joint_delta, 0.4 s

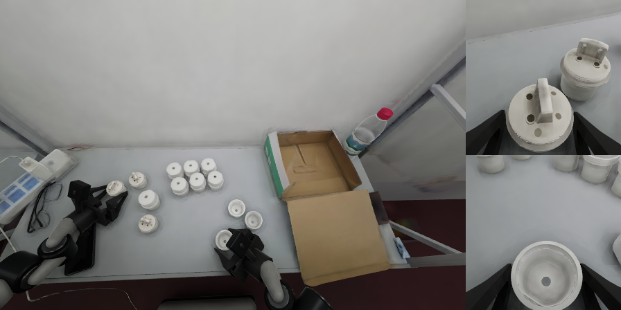R joints 7 65 -34 -122 26 2 -12, 373 -94 15, 54 69 -48, 79 -62 -1, 60. L joints -7 52 -31 -91 42 -6 -7, 527 242 18, 84 -37 -40, -41 -91 1, 60. Camera 299 -96 579, 53 -5 -84, -4 -100 3

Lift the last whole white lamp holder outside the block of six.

R487529501453527524516501 L497533499458523516512501
